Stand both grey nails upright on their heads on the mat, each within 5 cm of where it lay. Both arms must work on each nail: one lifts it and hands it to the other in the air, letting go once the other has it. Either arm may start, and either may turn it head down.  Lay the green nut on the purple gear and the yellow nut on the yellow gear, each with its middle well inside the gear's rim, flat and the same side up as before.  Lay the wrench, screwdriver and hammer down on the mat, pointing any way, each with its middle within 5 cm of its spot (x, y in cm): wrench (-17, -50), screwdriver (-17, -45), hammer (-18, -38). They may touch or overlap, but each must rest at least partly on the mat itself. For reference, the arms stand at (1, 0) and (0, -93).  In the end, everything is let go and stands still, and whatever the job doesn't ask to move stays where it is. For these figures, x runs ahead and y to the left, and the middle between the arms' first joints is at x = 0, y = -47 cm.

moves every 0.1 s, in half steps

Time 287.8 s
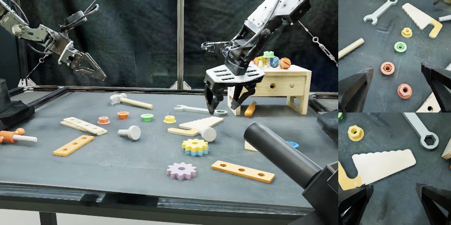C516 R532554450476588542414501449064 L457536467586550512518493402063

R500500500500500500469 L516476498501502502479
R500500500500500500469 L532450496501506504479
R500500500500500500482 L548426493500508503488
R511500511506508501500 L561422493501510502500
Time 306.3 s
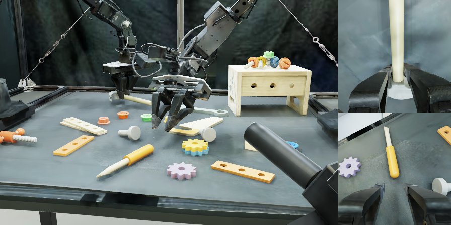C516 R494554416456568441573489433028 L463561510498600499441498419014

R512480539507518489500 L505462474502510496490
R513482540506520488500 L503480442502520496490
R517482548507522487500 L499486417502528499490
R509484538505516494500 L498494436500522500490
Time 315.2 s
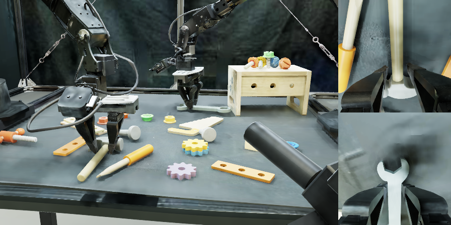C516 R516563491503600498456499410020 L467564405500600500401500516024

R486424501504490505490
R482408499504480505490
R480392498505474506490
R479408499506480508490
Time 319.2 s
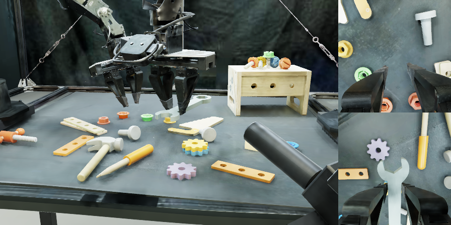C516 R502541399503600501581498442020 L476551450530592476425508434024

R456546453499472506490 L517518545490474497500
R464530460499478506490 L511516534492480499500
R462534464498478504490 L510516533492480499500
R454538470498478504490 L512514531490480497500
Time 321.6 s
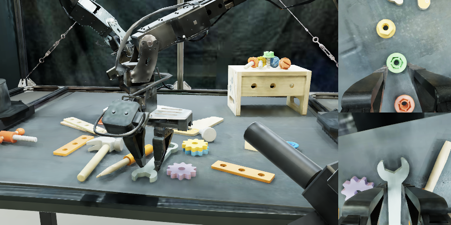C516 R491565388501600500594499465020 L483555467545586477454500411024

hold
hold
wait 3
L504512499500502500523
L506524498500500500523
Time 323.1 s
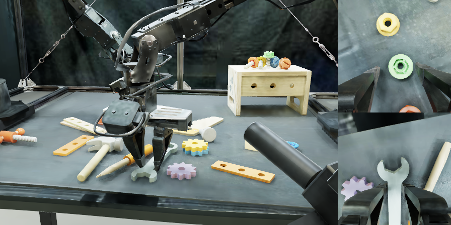C516 R490565388501600500594499466020 L485563467545586477455500411046

L504502489
L504498489
L503498490
L503498490
L503498490
L504498492
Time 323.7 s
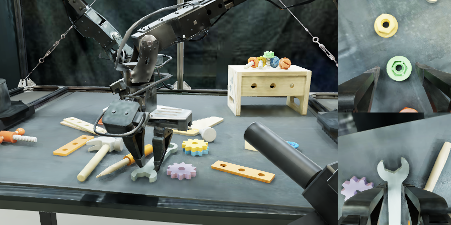C516 R490565388501600500594499466020 L485564466545586477454500411046

L502498496
hold
hold
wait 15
R500502500501500502514 L500498500500500500460
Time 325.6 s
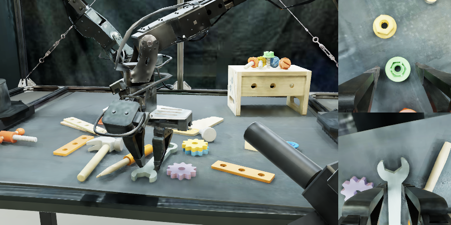C516 R490565388501600500594500466020 L485564466545586477454500411040

R500502500501500502510 L503498500500500500460
R500500500500500500508 L502498499500500500467
L502498499500500500468
L500498500500498500468
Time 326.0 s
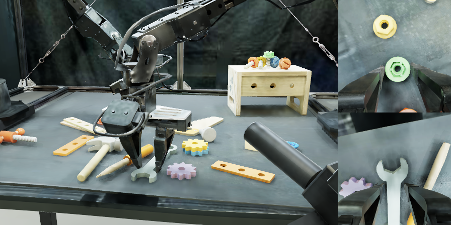C516 R490565388500600500594500466029 L485564466545586477454500411033

R504502499
R504502499 L500470500
L499440498
L500446500
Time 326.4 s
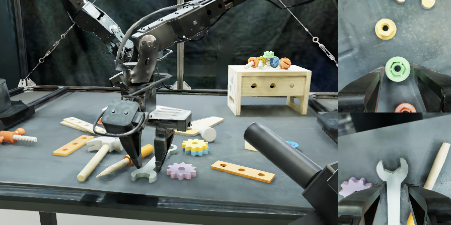C516 R490565388500600500594500466029 L485558466545586477455499411033

L509462473502504499490
L517474447500506500490
L524470426500508500490
L519476443502506499490
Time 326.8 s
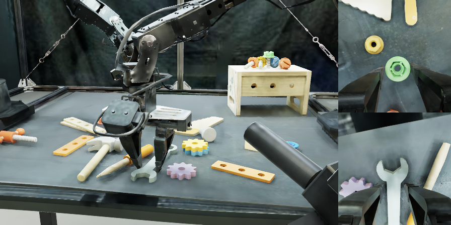C516 R490565388500600500594500466029 L487554459544587476453499412033

R500480500 L517482444502506499490
R500460500 L519482437
R499442498 L522482424502504499490
R491442495 L519486440
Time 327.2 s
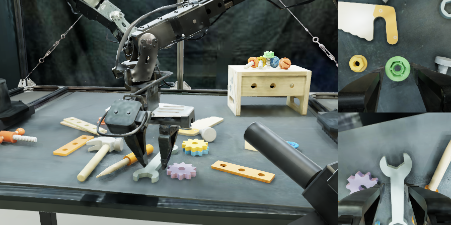C516 R493564389505600502594496466029 L490550445543587475451499413033

R500432477503504513500 L520490441500506497490
R516426462508510519500 L522494437
R534426449512512521500 L524496426500504500490
R531440448509506518500 L518502438
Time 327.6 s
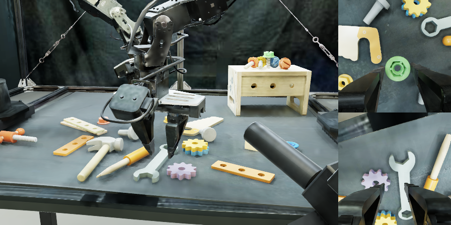C516 R495557387501600507591502459029 L493548436543586474449499414033

R537448456509506515500 L518504438
R546450464511510517500 L518506435502504499490
R553446464512512519500 L521506423
R541452465508506517500 L518504438
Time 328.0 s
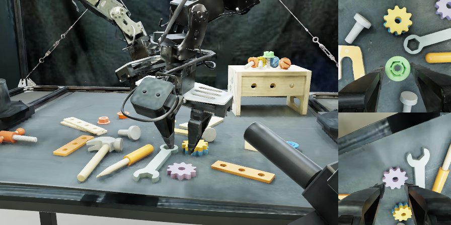C516 R505552380495599516587512453029 L496548422543586473447499415033

R547458469508506517500 L518506438501504502490
R554460476508508517500 L521508436501504502490
R562460475511510517500 L522510424
R549464475508506514500 L515510438
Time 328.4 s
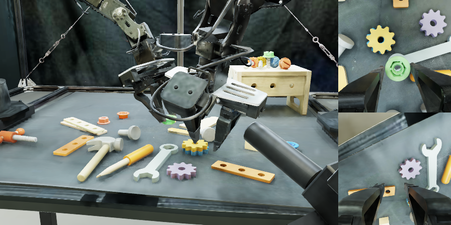C516 R515549377490597523583521448029 L499549410542587472446499416033

R551468478508504514500 L516512439502506499490
R559468485508508514500 L519514437
R566468484509508515500 L521516426500506500490
R551470481505504514500 L515512438
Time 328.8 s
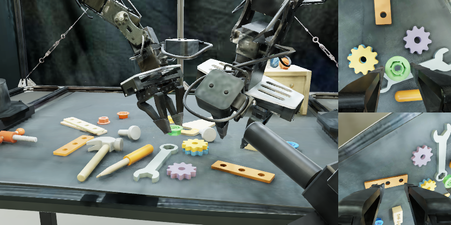C516 R526546375487594530579528445029 L502550399541587471443499418033

R555472486505504514500 L516518439500506500490
R561472491507508512500 L519524437502506499490
R565470493508508514500 L520528431502506499490
R553476490507504512500 L515524441502506499490
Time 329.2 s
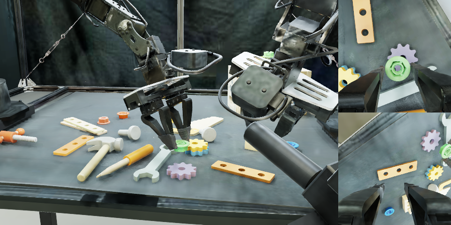C516 R537544374485592537574536442029 L505554388540587470440499420033

R547478492506504511500 L510522467
R540478497503504510500 L505522491
R536478497503504510500 L508518504
R529480495502502509500 L507516502
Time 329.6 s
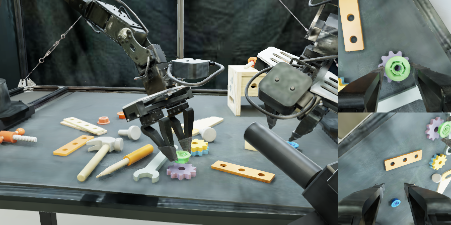C516 R544542374483590541570540441029 L505557384539587470439500421033

R524482494502502509500 L505514504
R519484495501502507500 L505514504
R516486495501500507500 L502512503
R512486496499500506500 L502512503
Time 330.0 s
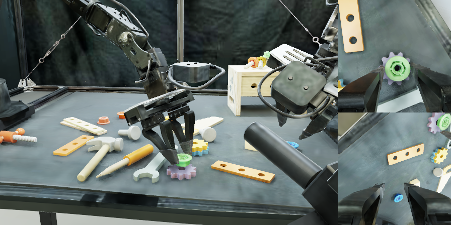C516 R548542374482588543568542441029 L506559384540587470439500421033

R511486494499500506500 L502512506
R512486496499500506500 L502512506
R514488495499500506500 L499514506
R508488494499498506500 L499514506
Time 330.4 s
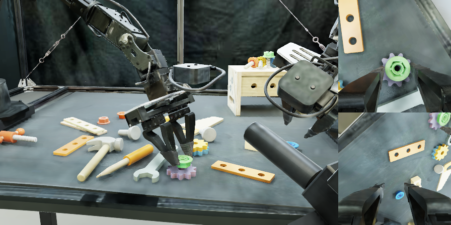C516 R550541374482588544568544441029 L506559384540586469440500420033

R505488494499498506500 L499512506
R501488494498498507500 L498510507
R499488493496498505500 L498510507
R498488494496498505500 L499510508
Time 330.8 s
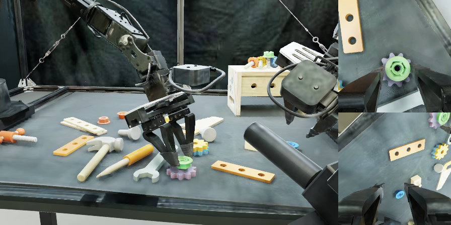C516 R550541374482588545567544441029 L506560384540586469439500420033

R498490494 L499508506
R499492496 L501506504
R499496496 L501502504
hold
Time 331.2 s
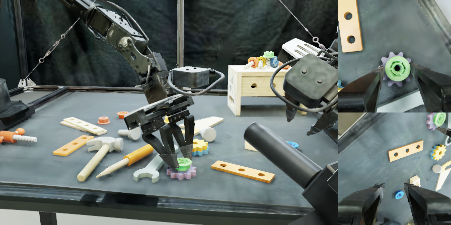C516 R550540374480588544567545441029 L505561384540587470439500421033

hold
hold
hold
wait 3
L500500500498500501514
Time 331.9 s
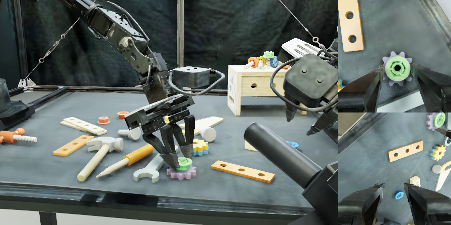C516 R550540373480588544567545441029 L506561385540587470439500420033

L499500498500500500512
L500500500500500500510
hold
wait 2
L494468505
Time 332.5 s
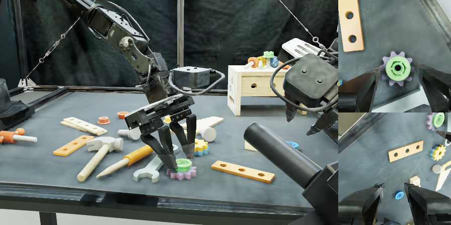C516 R550540373480588544567545441029 L506561385540587470439500421044

L487440510
L488432537500492503500
L493442563502484506500
L496460579505482509500
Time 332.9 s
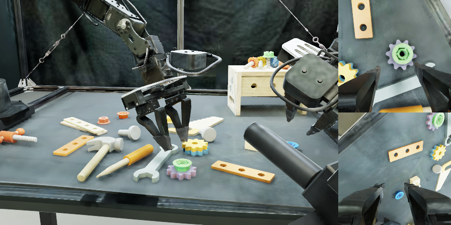C516 R550540373480588544567545441029 L503554392537589473443499418044

L495474585506484508500
L494482583505486506500
L492486582503486508500
L494490583502486506500
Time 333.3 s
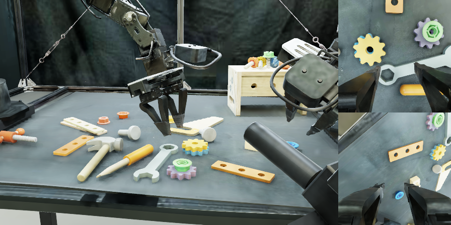C516 R550540373480588544567545441029 L502552406534592479451498413044

L495492585504488505500
L495494582504490505500
L495496582504490505500
L495498582504490505500
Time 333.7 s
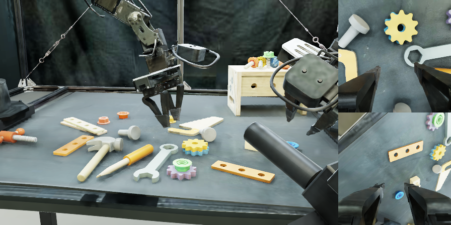C516 R550540373480588544567545441029 L501553421532593484458499409044

L495498582504492505500
L495496582502492503500
L495498582501492504500
L495498582501492504500
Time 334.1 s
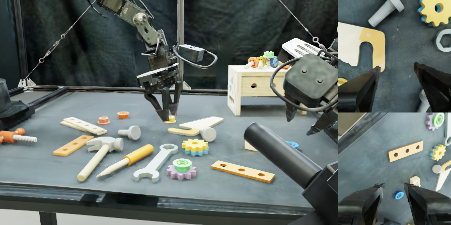C516 R550540373480588544567545441029 L500555434530595487462499407044

L494498581501492504500
L495496582502492503500
L495496575502492503500
L498494550501494502500
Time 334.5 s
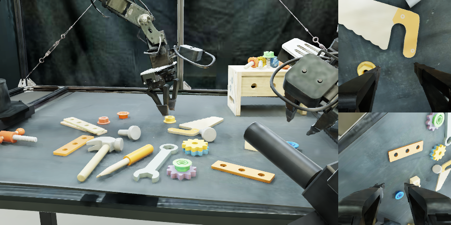C516 R550540373480588544567545441029 L499556450527596490468499405044

L496494541501496502500
L499494534501498502500
L500494536
L500492533503498500500
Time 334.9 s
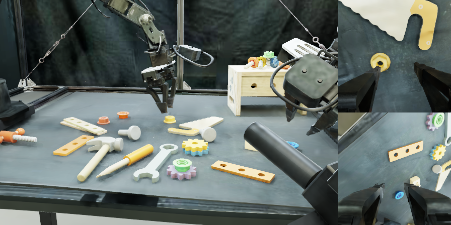C516 R550540373480588544567545441029 L498556457525596491471499404044

L502492526
L503492520
L505492519500500500500
L506492518
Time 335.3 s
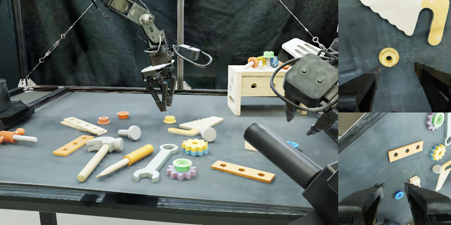C516 R550540373480588544567545441029 L498556460525597492471499404044

L508492517502498499500
L507494515
L507496509
L508494507
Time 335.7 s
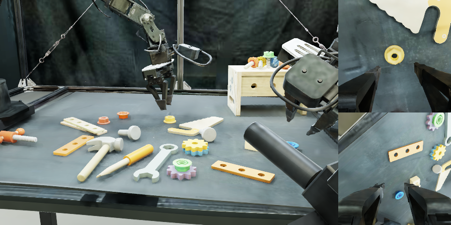C516 R550540373480588544567545441029 L498556462524597492472500404044

L507494502
L507494499
L507494499
L507494499
L507496499
L504498499
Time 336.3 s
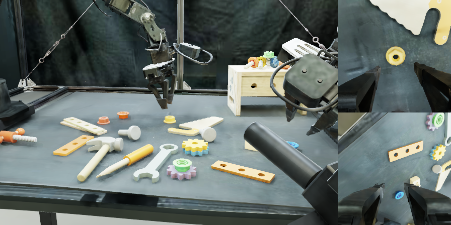C516 R550540373480588544567545441029 L498555463525596493472500404044

hold
hold
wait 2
L502516499
L503526498
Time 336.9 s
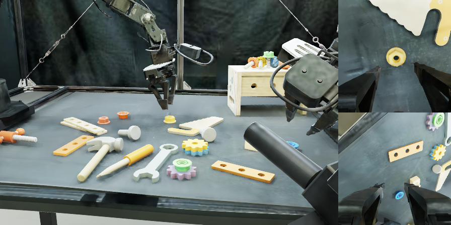C516 R550540373480588544567545441029 L499556463525596493472500404044

L504528499
L502526499
L502524499
L499524498
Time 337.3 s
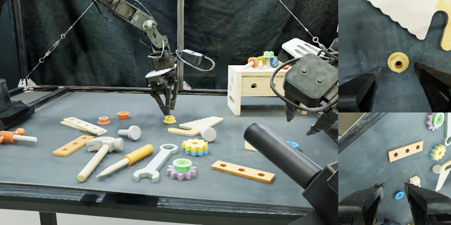C516 R550540373480588544567545441029 L500560463526596493473500404044

L498522497
L498522497
L495522496
L495516496
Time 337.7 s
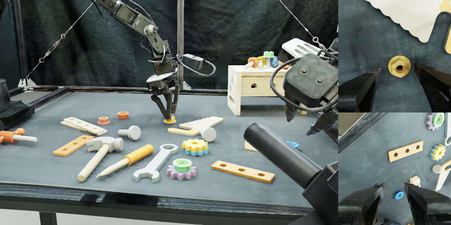C516 R550540373480588544567545441029 L501562463526596493473501404044

L492510496
L492508496
L492506496
L492506496
L494506495
L495504496
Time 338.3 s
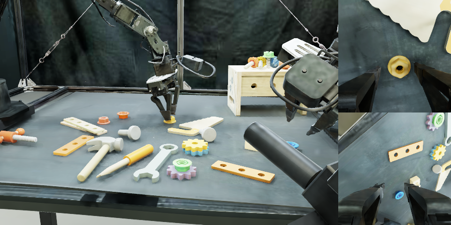C516 R550540373480588544567545441029 L501563463526596493472500404044

L495506496
L496502498
hold
hold
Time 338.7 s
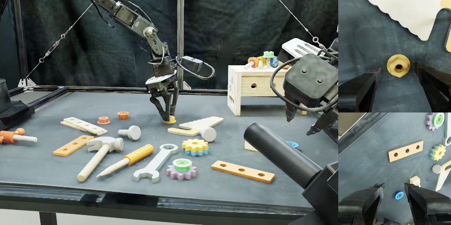C516 R550540373480588544567545441029 L500564463525596493472500404044

hold
L500500500498500501460
L502498499500500500460
L500500500500500500470
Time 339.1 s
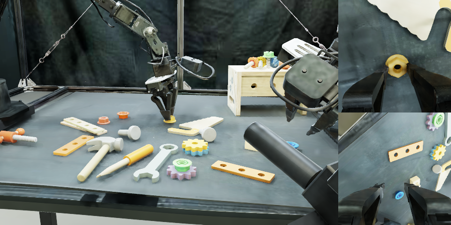C516 R550540373480588544567545441029 L500564463525597492472500404023

L500500500500500500478
L500500500500500500478
L503500500500500500478
L501468502
L500438500
L511432471
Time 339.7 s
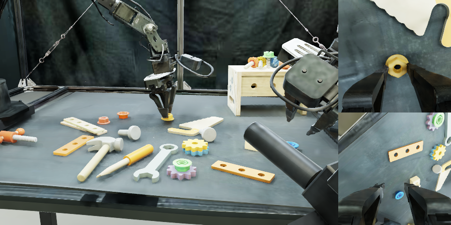C516 R550540373480588544567545441029 L498562463522597492472499404023

L520436444
L522452424
L523458416
L526462419
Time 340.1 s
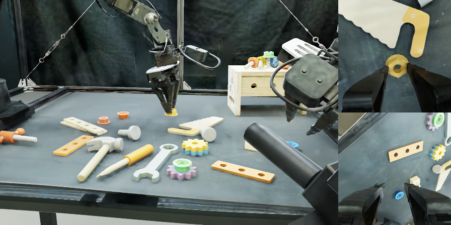C516 R550540373480588544567545441029 L501555450523597492472499404023

L525466425
L526474422
L524484420
L526490419
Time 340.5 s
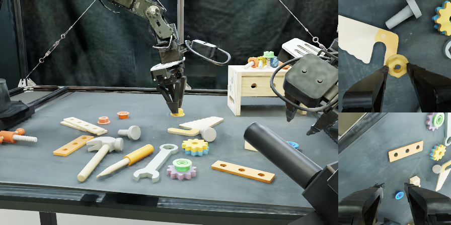C516 R550540373480588544567545441029 L504552438524597493472500404023

L526494419
L529494420
L528496422
L528498425
